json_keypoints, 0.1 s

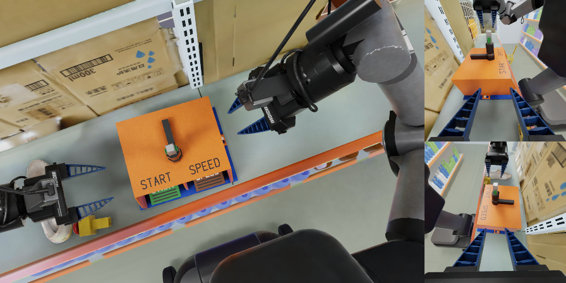R 342 -92 205, -5 69 -73, 100 8 1, 42. L 322 214 127, -3 -94 -34, -100 3 0, 61. Camera 205 11 846, 18 -6 -98, -33 -94 0
{"right": {"points": [348.0, -174.8, 292.1, 311.7, -94.8, 204.7, 373.1, -89.9, 205.4]}, "left": {"points": [326.1, 326.6, 168.0, 281.4, 215.4, 126.7, 362.8, 212.7, 126.5]}}

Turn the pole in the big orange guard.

{"right": {"points": [357.6, -132.0, 312.2, 310.2, -64.5, 219.9, 369.5, -48.4, 221.6]}, "left": {"points": [326.2, 326.4, 168.0, 281.4, 215.3, 126.6, 363.2, 212.5, 126.4]}}
